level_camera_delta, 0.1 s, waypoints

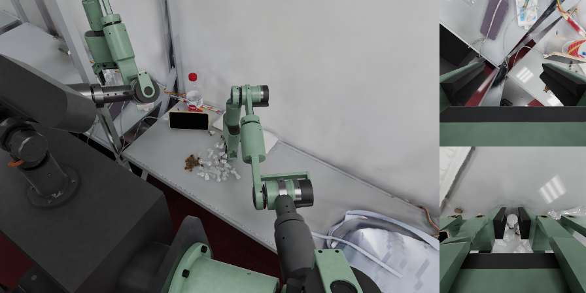R 36 930 718, -2 99 12, 24 12 -96, 18. L -364 713 867, 0 100 0, 99 0 13, 75. Camera 953, 0 78 63, 100 0 0

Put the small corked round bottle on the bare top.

R500501499499500500498 L500500500500500500500
